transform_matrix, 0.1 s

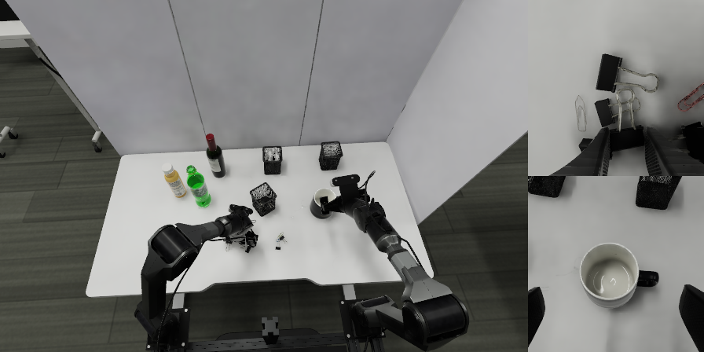R 334 -248 200, 64 12 -75, 18 -98 -1, 99. L 274 99 20, 11 16 -98, -20 -96 -18, 25. Camera -95 -14 1040, 53 0 -85, -3 -100 -2
right matrix: 0.743 0.178 0.645 0.334 0.130 -0.984 0.122 -0.248 0.656 -0.007 -0.755 0.200; gripper: 0.099
left matrix: 0.973 -0.203 0.113 0.274 -0.220 -0.962 0.160 0.099 0.076 -0.180 -0.981 0.020; gripper: 0.025

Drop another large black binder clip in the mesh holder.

right matrix: 0.743 0.178 0.645 0.334 0.130 -0.984 0.122 -0.248 0.656 -0.007 -0.754 0.200
left matrix: 0.974 -0.198 0.106 0.274 -0.214 -0.962 0.169 0.100 0.069 -0.188 -0.980 0.045; gripper: 0.016
